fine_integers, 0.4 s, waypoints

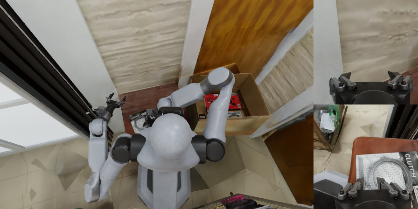R 216 151 19, -17 50 -85, 94 34 1, 32. L 415 324 155, 92 -27 -29, -27 -96 3, 90. Camera -176 34 1165, 45 2 -89, 2 -100 -2
21645,15134,1909,-15213,-21811,-4483,3249,41544,32431,15523,23597,-3036,17515,8980

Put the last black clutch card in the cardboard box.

21460,15525,1435,-15214,-21734,-4496,3358,41544,32431,15523,23597,-3036,17515,8980
